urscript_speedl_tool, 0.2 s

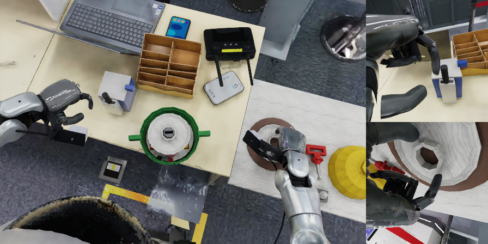R 318 980 217, 0 100 0, 24 0 97, 61, tips 73 115 91, 20 178 113, 8 114 53, -11 115 52, -33 111 53. L -279 793 270, 35 94 -4, -73 25 -63, 24, tips 46 -113 92, 15 -139 115, -6 -101 57, -21 -103 55, -45 -99 55. Camera 1002, 0 96 29, 100 0 0

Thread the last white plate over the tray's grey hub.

speedl(in_tool([0.004, 0.000, 0.001, -0.01, 0.04, -0.03]), a=5) # right
rq_move(190) # right
set_thumb([-0.017, 0.034, -0.027]) # right
set_index([0.002, -0.052, 0.003]) # right
set_middle([0.000, 0.000, 0.000]) # right
set_ring([0.000, 0.000, 0.000]) # right
set_little([0.000, 0.000, 0.000]) # right
speedl(in_tool([0.000, 0.000, 0.000, 0.00, 0.00, 0.00]), a=5) # left
rq_move(173) # left
set_thumb([0.000, 0.000, 0.000]) # left
set_index([0.000, 0.000, 0.000]) # left
set_middle([0.000, 0.000, 0.000]) # left
set_ring([0.000, 0.000, 0.000]) # left
set_little([0.000, 0.000, 0.000]) # left
